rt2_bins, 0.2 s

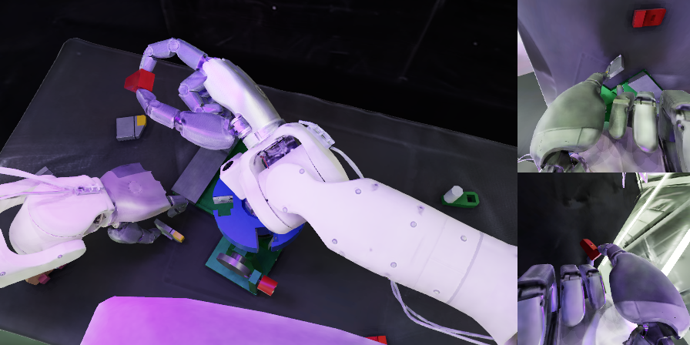R 445 204 368, -12 99 -2, -99 -12 -9, 19, tips -42 -80 197, -40 -106 198, -21 -75 99, -2 -79 92, 15 -87 82. L 360 214 75, 0 -2 -100, 93 -35 1, 27, tips -46 79 197, -44 114 198, -20 75 102, 0 77 96, 19 83 84. Camera 187 3 796, 38 9 -92, 24 -97 0

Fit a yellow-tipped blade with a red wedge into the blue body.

0 128 128 128 128 128 128 255 128 128 128 128 128 128 128 128 128 128 128 128 128 128 128 127 128 126 129 128 127 176 128 128 128 128 128 128 128 128 128 128 128 128 128 128 128
